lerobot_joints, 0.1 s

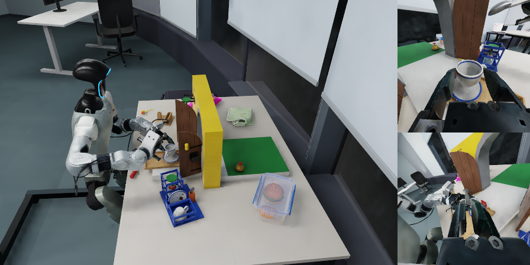R joints -4 -84 0 -14 91 16 46, 272 -137 202, 43 89 -16, 80 -46 -38, 8. L joints -21 14 -22 -22 -16 33 -19, 310 -51 105, 61 -78 -14, -79 -62 3, 50. Camera 367 -1108 909, 6 82 -57, 100 -8 0
{"right_j1.pos": -4.4, "right_j2.pos": -84.4, "right_j3.pos": 0.4, "right_j4.pos": -14.1, "right_j5.pos": 91.4, "right_j6.pos": 16.0, "right_j7.pos": 46.3, "right_grip.pos": 10, "left_j1.pos": -21.3, "left_j2.pos": 14.0, "left_j3.pos": -22.4, "left_j4.pos": -22.3, "left_j5.pos": -16.1, "left_j6.pos": 33.5, "left_j7.pos": -18.7, "left_grip.pos": 60}

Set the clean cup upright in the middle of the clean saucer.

{"right_j1.pos": -4.4, "right_j2.pos": -84.4, "right_j3.pos": 0.4, "right_j4.pos": -14.1, "right_j5.pos": 91.4, "right_j6.pos": 16.0, "right_j7.pos": 46.3, "right_grip.pos": 0, "left_j1.pos": -21.0, "left_j2.pos": 13.6, "left_j3.pos": -22.2, "left_j4.pos": -22.3, "left_j5.pos": -15.9, "left_j6.pos": 33.0, "left_j7.pos": -18.5, "left_grip.pos": 10}
